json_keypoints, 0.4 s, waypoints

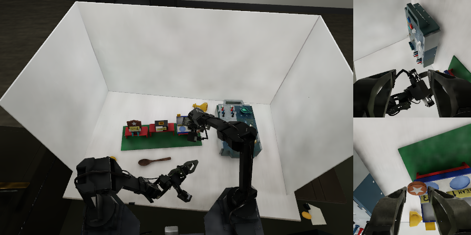R 418 -164 89, 16 -14 -98, 32 94 -8, 35. L 173 -108 197, 59 -77 -24, 14 39 -91, 50. Camera -167 -8 1059, 57 -4 -82, -6 -100 1
{"right": {"points": [398.0, -147.0, 206.3, 408.9, -189.9, 91.4, 426.7, -137.8, 86.9]}, "left": {"points": [101.6, -15.1, 225.1, 177.4, -94.1, 164.6, 167.8, -121.2, 228.8]}}

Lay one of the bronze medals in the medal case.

{"right": {"points": [405.1, -136.6, 201.7, 440.0, -158.8, 88.6, 445.4, -139.5, 88.3]}, "left": {"points": [101.8, -15.1, 225.1, 177.6, -94.1, 164.5, 168.0, -121.2, 228.8]}}
